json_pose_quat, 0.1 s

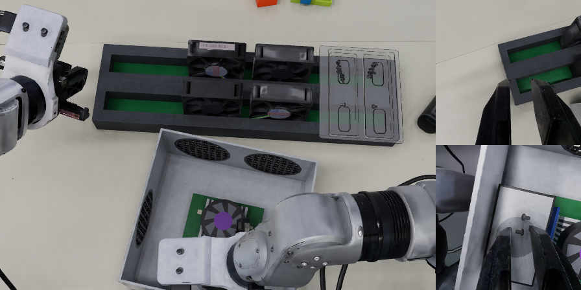R 165 51 56, -3 41 -91, 100 5 -1, 16. L 385 219 154, 69 -23 -69, -31 -95 1, 17. Camera 89 35 721, 34 1 -94, 4 -100 0
{"right": {"position": [0.165, 0.051, 0.056], "rotation": [0.157, -0.675, -0.706, -0.142], "gripper": 0.016}, "left": {"position": [0.385, 0.219, 0.154], "rotation": [0.065, 0.908, -0.141, 0.389], "gripper": 0.017}}

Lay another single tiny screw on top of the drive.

{"right": {"position": [0.165, 0.047, 0.067], "rotation": [0.154, -0.676, -0.706, -0.143]}, "left": {"rotation": [0.066, 0.908, -0.140, 0.389], "gripper": 0.018}}
